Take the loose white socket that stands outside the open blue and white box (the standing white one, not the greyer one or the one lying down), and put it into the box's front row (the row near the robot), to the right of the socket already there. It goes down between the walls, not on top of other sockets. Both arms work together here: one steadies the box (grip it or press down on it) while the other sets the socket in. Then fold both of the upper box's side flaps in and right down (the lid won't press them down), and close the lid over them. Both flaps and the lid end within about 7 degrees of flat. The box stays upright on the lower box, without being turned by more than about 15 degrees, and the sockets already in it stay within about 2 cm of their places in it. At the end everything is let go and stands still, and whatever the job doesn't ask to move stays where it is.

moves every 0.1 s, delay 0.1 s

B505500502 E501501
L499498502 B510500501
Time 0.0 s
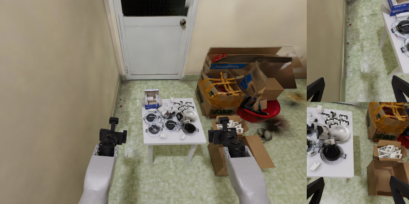C549 R587683359507560580599486501089e578654207 L446687360492563577599515498089e452654209 E500549

L500498502 B515499501
L500498501 B519499501
B520499501
B520499501
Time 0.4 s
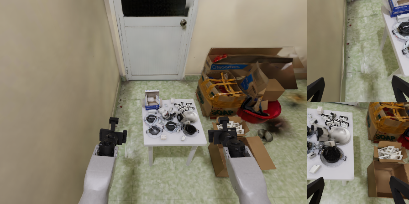C548 R592681360507560580599486501089e583651209 L450684361492563577599515498089e457651210 E500549

B520499501
B520498501
B520498502
B520498502
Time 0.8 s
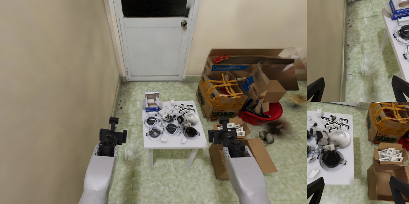C549 R586689359507560580599486502089e577659207 L444692360492563577599515498089e451659209 E500549

B520498501
B520498501
B520498501
B520498501
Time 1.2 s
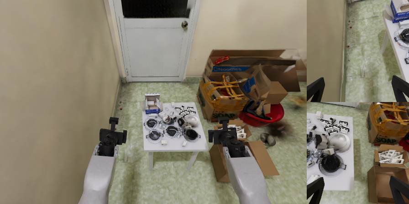C548 R589679365507560580599486502089e581649213 L448682365492563577599515498089e454649215 E500549

B520498501
B520498501
B520498502
B520498502
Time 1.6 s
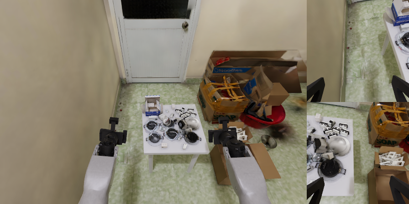C548 R586684360507560580599486501089e578654209 L445687361492563577599515498089e451654211 E500549

B520498501
B520498501
B520498501
B520498501
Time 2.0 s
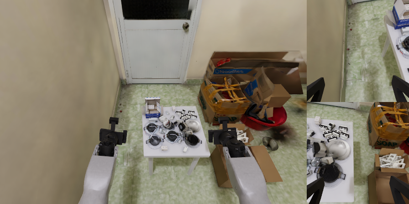C548 R588682362508560579599486500089e577652210 L446685365493563577599515497089e450652214 E500549

B520498501
B520498501
B520498502
B520498502
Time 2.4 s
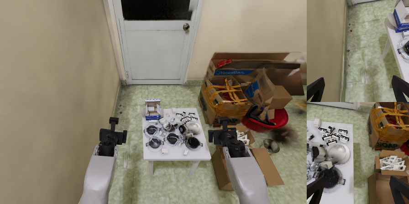C549 R589684359508560579599486501089e579654208 L447687361493563577599515497089e452654211 E500549

B520498501
B520498501
B520498501
B520498501
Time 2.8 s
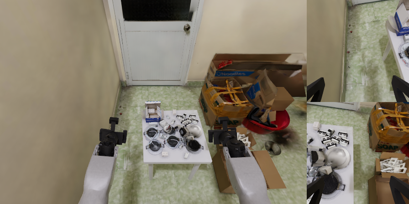C549 R591679363507560580599486501089e582649211 L449682364492563577599515498089e456649213 E500549

B520498502
B520498502
B520498501
B520498501
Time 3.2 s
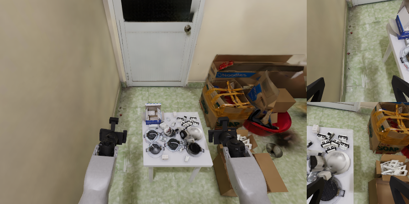C549 R591682363506560580599486503089e584653211 L449686361491563577599515499089e458653211 E500549

B520498501
B520498501
B520498501
B520498501
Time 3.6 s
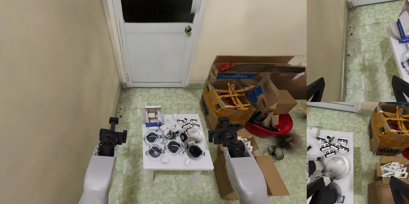C549 R588689356507560580599486501089e579660204 L447693357492563577599515498089e453660206 E500549

B520498501
B520498502
B520498502
B520498501
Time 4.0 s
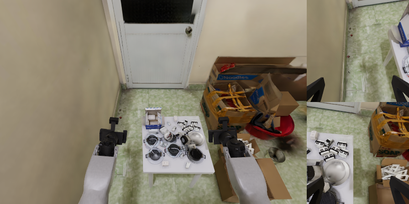C548 R588683361508560579599486501089e578654209 L447687363493563577599515497089e452654212 E500549

B520498501
B520497501
B520497501
B520498501
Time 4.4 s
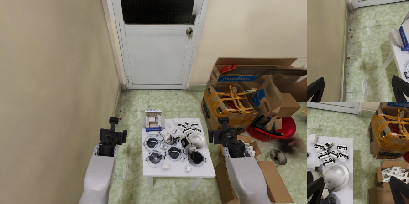C549 R586681359508560579599486500089e575652208 L444685362493563577599515497089e449652211 E500549

B520498502
B520498502
B520498501
B520498501
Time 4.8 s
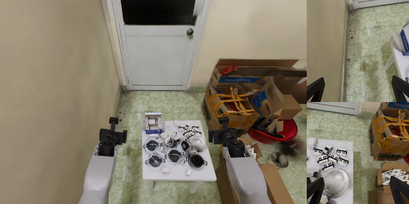C548 R585681364506560580599486503089e579652212 L444685363491563577599515499089e452652212 E500549

B520498501
B520498501
B521498501
B521498502
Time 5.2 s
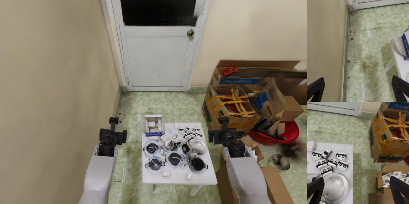C548 R587683360508560579599486501089e577654208 L445687362493563577599515497089e451654211 E500549

B521498502
B520498501
B520498501
B520498501
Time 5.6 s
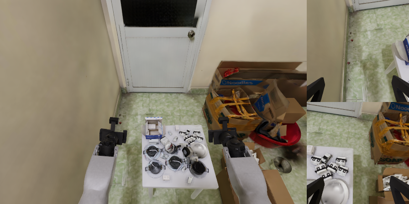C548 R588683360507560580599486502089e579654208 L446687361492563577599515498089e452654210 E500549

B520498501
B520498501
B520498501
B520498501
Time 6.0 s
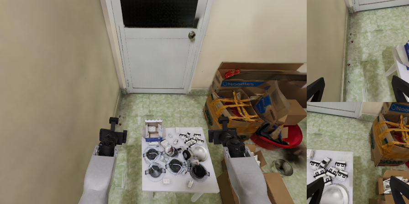C548 R588682360508560579599486501089e578652208 L446685362493563577599515497089e451652211 E500549

B520498502
B520498502
B520498501
B520498501
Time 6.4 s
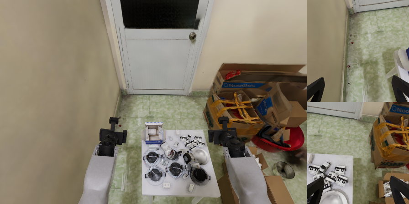C548 R587681367506560580599486503089e580651215 L445684366491563577599515499089e453651215 E500549

B520498501
B520498501
B520498501
B520498502
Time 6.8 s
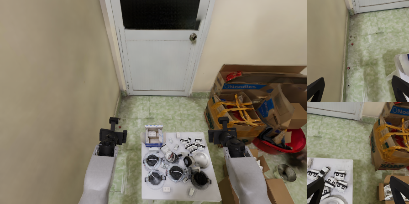C548 R591685364507560580599486501089e582655213 L449689365492563577599515498089e455656215 E500549

B520497502
B520497501
B520497501
B520498501
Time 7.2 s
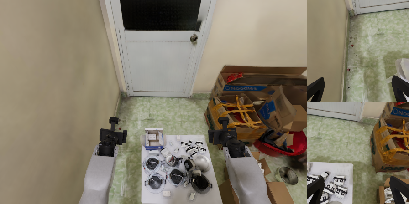C549 R586686363507560580599486502089e577656211 L444689363492563577599515498089e450656213 E500549

B520498501
B520498501
B520498502
B515498501
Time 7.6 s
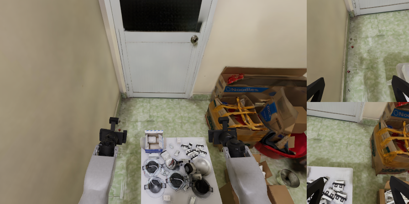C548 R590683360507560580599486502089e581653209 L448686361492563577599515498089e455653210 E500549

B510499501
B505499501
hold
hold
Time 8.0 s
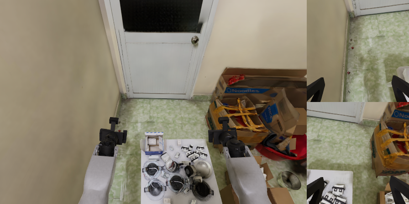C548 R587682365507560580599486502089e579653213 L445686365492563577599515498089e452653214 E500549

hold
R491503488498493499460 L507503498503506499500
R482507477497487499460 L514505495505512499500
R488507478497489498470 L508506494503510500500
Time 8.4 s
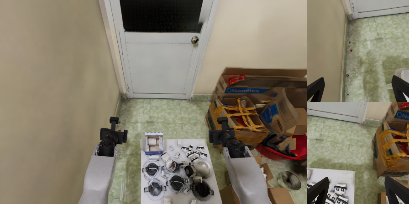C548 R583682363502561579599487508066e581652212 L447685366496560580599514494089e451653214 E500549

R491510476497490497490 L506509491503510500500
R484509474496486498500 L513507493505513499500
R486505480497489499500 L510506494503510500500
R491507478497490497500 L506509492503509500500
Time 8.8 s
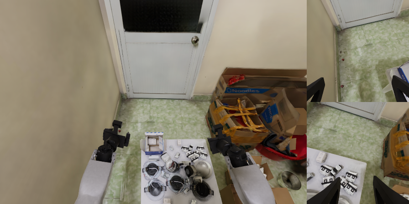C548 R576686354489565575596486526044e590650204 L452686364510554583597514479089e443652210 E500549

R486508475497487497500 L512508493505512499500
R485505480498489499500 L510508493503510499500
R490508478497489498500 L508510493502510500500
R486508475497487498500 L513507493505513499500
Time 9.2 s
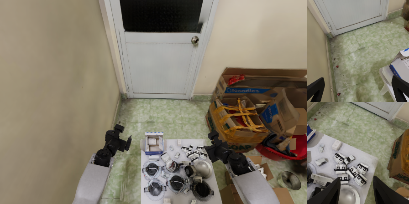C548 R571689345480568570590485540044e599648200 L457688362522550584593514467089e437650208 E500549

R487505480498489498500 L509506495504510500500
R490507478497489497500 L507508494503509500500
R483508474497486498500 L512508493505512499500
R485506480498489499500 L510507494503510499500
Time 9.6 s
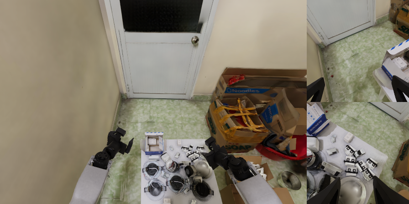C548 R566691332470571564582485555044e608644192 L462689355536543583587516454089e433649203 E500549

R490507479497489498500 L507508494503510500500
R485508475496486498500 L512506494505513499500
R487506480497489498500 L510506495504510500500
R490505482498490497500 L508506497504509500500
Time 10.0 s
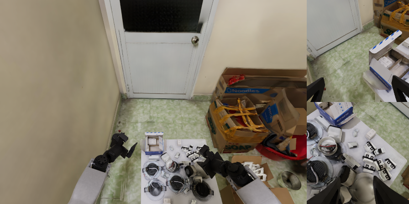C548 R558694322460575554571488570044e615641191 L468692351549538578579518441089e429648203 E500549

R485506477498486498500 L512504496505512499500
R484505480498488499500 L509504497504510499500
R489505481498489498500 L506506499504509500500
R486505479498487498500 L510507498505512499500
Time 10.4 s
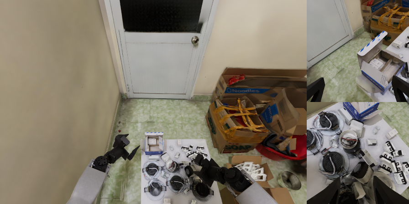C548 R552697313454577544559489580044e621638192 L472693350560533573571521432089e427647206 E500549

R486503482498489499500 L508506498503510499500
R488505482498489498500 L507511501502506500500
R485506479497486498500 L512517501502505500500
R487503483498489499500 L511515501501503500500
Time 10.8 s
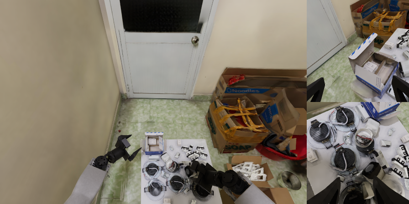C548 R546700305449579533545491589044e625636193 L475697349569528567562524425089e426647210 E500549

R489503484499490498500 L511521502
R485505479498487498500 L514527505
R486504482497489499500 L512524504
R487504484498489499500 L507510503
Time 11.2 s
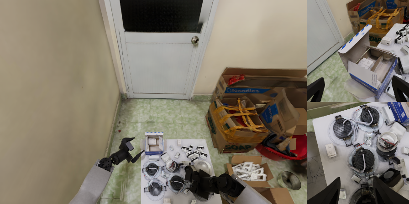C548 R540702295446581520529495596044e629634197 L479706349570529565561524424089e429648214 E500549

R484505480498486498500 L502499503
R488504485498489498500 L499498503
R488507485498489499500 L498499502
R484510482498486498500
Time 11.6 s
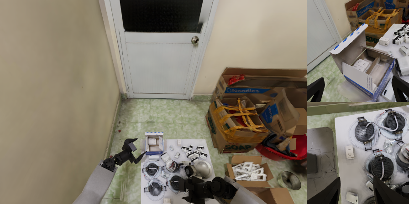C548 R534704287445583508513499599044e630634201 L482707349571528565560523424089e432649215 E500549

R482517485498489498500
R484519493499495500500
R488518498
R491515500
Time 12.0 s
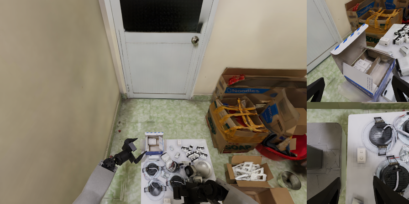C548 R529711282446584499501501600044e628635204 L482707349571528565561523424089e432649215 E500549

R492513500
R493512501
R494509501
R495507502
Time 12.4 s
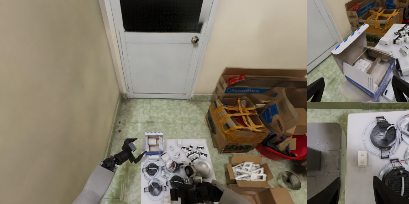C548 R526716281446584499501501600044e624637204 L482707350571528565561524424089e432649215 E500549

R496507502
R496507501
R496507501
R496505501
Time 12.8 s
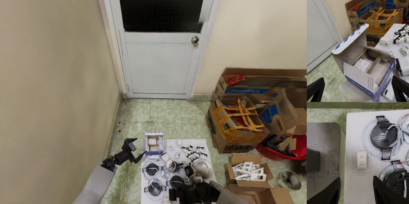C548 R525719281446584499501501600044e623638204 L482707350571528565561524424089e432649215 E500549

R497503501
R498500501
hold
hold
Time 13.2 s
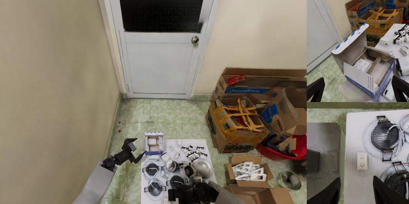C548 R524720281445584499501501600044e621639205 L482707350571528565561524424089e432649216 E500549

R494511503 L500513504
R489522505 L499525508
R485528507 L499531510
R483525506 L506524510
R489515506 L508514506
